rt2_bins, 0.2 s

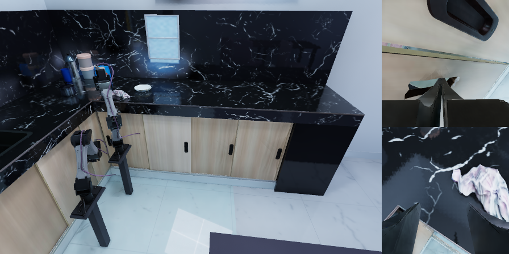R 114 -409 116, 53 -83 -20, -84 -54 0, 60. L 253 -166 -416, 77 -41 -48, -64 -45 -63, 0. Camera -712 956 649, 10 -85 -52, -99 -12 0

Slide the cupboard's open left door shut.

0 128 128 128 128 128 128 80 128 128 128 128 128 128 255
